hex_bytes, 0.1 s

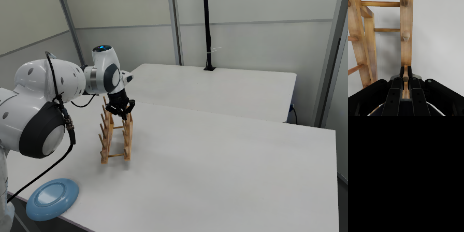R -303 583 950, -3 98 19, 99 1 10, 9. Camera 736, -7 54 84, 99 13 0

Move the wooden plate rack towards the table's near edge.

7D97AC80182A808723FFE
